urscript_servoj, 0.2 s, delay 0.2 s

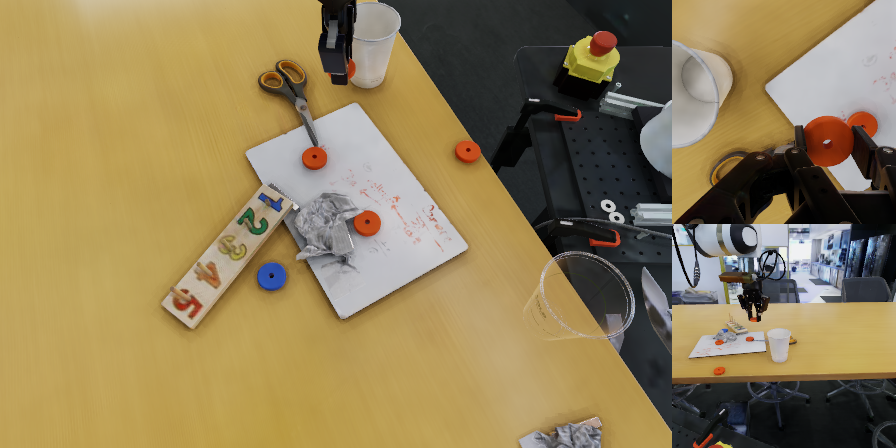R joints -8 9 7 -127 -3 134 7, 534 -13 137, -5 -1 -100, 10 99 -1, 37. Camera 520 427 544, 3 -45 -89, -100 -4 -1
servoj([-0.1477, 0.1502, 0.1283, -2.2197, -0.0552, 2.3401, 0.1150])
rq_move(146)

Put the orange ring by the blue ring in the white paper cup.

servoj([-0.2648, 0.0591, 0.0222, -2.2985, -0.0118, 2.3683, 0.0314])
rq_move(255)
